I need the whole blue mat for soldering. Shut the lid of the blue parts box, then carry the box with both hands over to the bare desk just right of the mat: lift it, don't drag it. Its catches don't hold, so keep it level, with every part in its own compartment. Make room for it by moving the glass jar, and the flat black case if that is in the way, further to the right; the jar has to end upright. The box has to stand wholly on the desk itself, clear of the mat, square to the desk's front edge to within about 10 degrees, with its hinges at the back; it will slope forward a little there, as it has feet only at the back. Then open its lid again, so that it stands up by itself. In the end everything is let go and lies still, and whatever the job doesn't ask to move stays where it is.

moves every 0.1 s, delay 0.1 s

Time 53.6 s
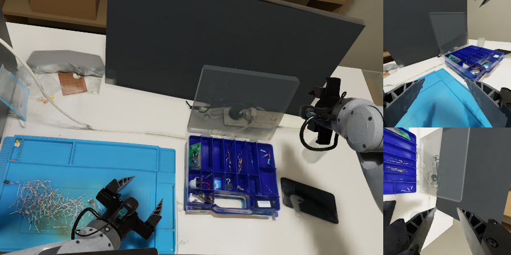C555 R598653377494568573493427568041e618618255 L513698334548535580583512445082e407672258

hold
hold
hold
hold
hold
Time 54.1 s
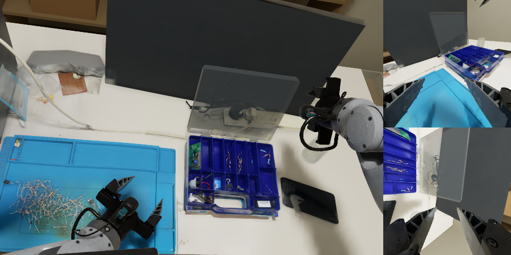C555 R598653377494568573493427568041e618618255 L513698334548535580583512445082e407672258

done
